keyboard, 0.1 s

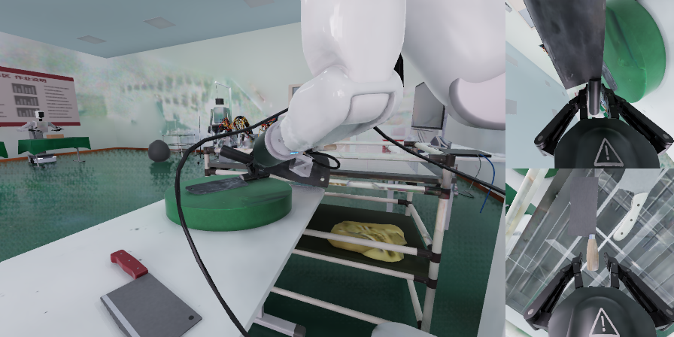R 388 85 1235, -25 96 -11, -24 5 97, 49. L -5 100 651, -25 29 92, -32 87 -37, 31. Camera 306, 0 19 98, 100 2 0

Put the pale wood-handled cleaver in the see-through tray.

R> d1 r7 z11 L> x31
